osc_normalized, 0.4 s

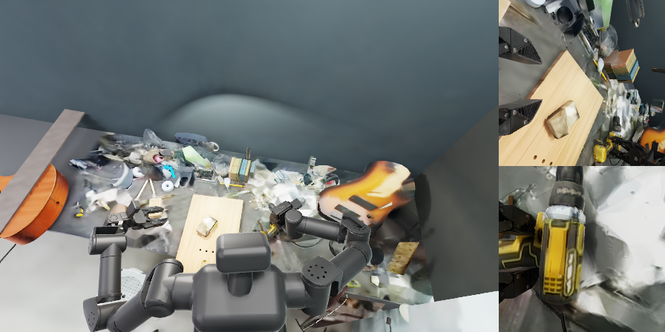R 361 -184 25, 1 2 -100, -82 -57 -2, 43. L 379 381 160, 43 -69 -58, -85 -53 1, 54. Camera -111 -6 1354, 55 -2 -83, 1 -100 3

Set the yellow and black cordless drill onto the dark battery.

[-0.003, 0.002, 0.095, 0.000, 0.000, 0.000, 1.00, 0.000, 0.000, 0.000, 0.000, 0.000, 0.000, 0.00]
